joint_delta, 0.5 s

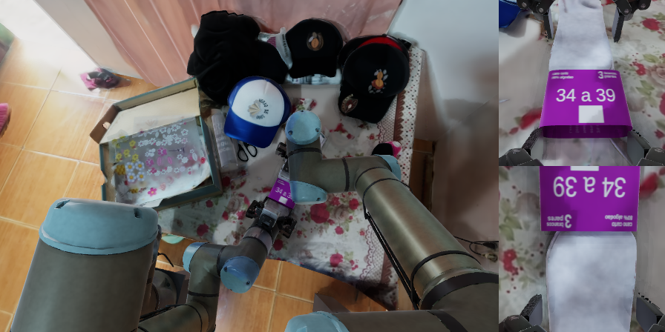R joints 104 -71 117 -141 -93 30, 483 -60 32, 7 -2 -100, 27 96 0, 88. L joints 5 -67 152 -195 -50 119, 339 -19 17, 67 -19 -72, -28 -96 0, 80. Camera 200 -47 868, 28 16 -95, 20 -97 -11

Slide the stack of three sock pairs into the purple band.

R479521449530501480500 L500500500500500500501
